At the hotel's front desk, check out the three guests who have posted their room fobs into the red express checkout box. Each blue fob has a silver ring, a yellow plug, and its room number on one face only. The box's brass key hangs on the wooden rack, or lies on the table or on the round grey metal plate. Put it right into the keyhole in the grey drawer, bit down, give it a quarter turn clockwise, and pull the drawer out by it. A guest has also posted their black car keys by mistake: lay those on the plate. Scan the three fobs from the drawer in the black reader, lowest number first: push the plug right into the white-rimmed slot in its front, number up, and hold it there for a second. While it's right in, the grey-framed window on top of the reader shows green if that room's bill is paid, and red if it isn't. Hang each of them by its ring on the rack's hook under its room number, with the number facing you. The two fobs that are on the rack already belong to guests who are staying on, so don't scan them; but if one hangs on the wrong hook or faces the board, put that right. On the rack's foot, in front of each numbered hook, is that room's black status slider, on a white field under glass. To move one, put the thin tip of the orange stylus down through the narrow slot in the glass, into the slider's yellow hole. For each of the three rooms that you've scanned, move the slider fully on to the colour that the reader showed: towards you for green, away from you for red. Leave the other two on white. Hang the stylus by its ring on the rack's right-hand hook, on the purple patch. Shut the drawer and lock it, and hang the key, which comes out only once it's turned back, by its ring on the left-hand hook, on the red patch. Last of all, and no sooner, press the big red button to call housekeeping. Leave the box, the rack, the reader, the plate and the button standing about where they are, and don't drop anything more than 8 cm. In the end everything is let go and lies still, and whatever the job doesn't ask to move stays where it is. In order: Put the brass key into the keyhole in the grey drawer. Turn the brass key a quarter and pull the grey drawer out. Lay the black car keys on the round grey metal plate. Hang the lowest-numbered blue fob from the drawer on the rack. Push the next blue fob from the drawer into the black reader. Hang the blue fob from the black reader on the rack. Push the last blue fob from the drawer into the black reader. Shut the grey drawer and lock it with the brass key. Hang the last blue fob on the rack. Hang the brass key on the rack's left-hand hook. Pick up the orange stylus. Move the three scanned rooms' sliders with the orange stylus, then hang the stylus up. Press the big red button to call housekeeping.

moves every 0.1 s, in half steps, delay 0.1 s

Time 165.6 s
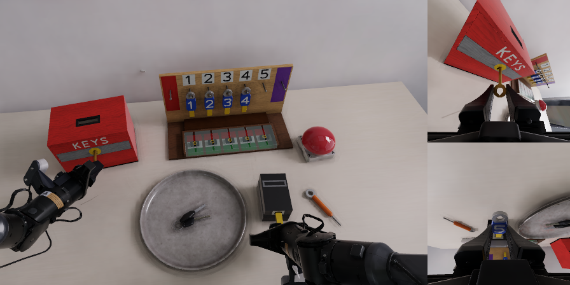C552 R541659307500586550400501499027 L429652348530543585562423517025

L502496502503500494490
L502496502
L502496502
L502496502
L502496502
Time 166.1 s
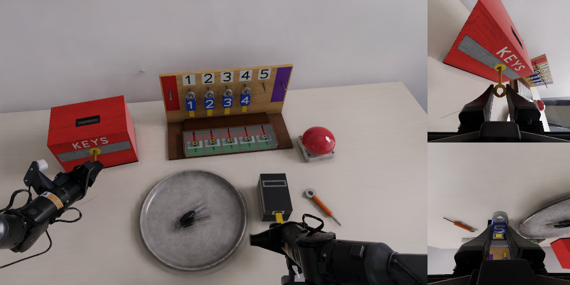C552 R541659307500586550400501499027 L429652348530542586561422517025

R500502500 L502496502502500498534
R500504502 L502496502502500498534
R502504502502498498490 L502496500502500498527
L502496498502500498507
L500498498501498512500
